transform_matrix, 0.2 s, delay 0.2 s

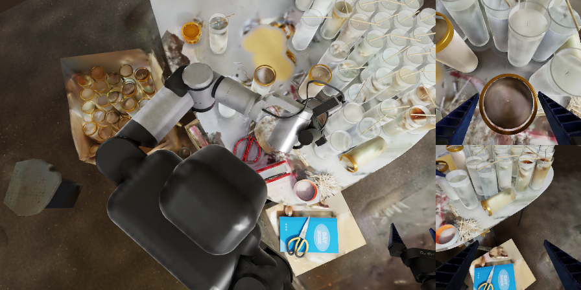R 352 -511 222, 71 40 -58, 51 -86 4, 103. L 480 -122 152, 59 -24 -77, -38 -92 0, 93. Camera 60 -39 1023, 17 14 -98, 62 -79 0
right matrix: 0.478 0.511 0.715 0.352 0.324 -0.859 0.397 -0.511 0.816 0.042 -0.576 0.222; gripper: 0.103
left matrix: 0.713 -0.382 0.588 0.480 -0.296 -0.924 -0.241 -0.122 0.636 -0.002 -0.772 0.152; gripper: 0.093

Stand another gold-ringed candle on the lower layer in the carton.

left matrix: 0.716 -0.375 0.588 0.480 -0.290 -0.927 -0.237 -0.122 0.634 -0.001 -0.773 0.151; gripper: 0.053
